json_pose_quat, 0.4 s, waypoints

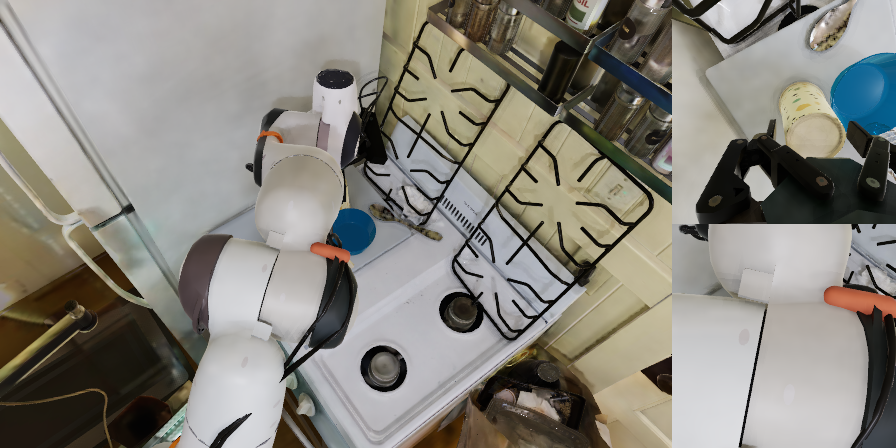R 615 331 123, 0 -2 -100, -64 -77 1, 83. Camera 94 -134 1108, 39 34 -85, 67 -74 1
{"arm": {"position": [0.615, 0.331, 0.123], "rotation": [0.008, 0.941, -0.338, 0.002], "gripper": 0.083}}

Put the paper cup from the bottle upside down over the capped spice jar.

{"arm": {"position": [0.617, 0.332, 0.125], "rotation": [0.006, 0.941, -0.338, -0.001], "gripper": 0.087}}
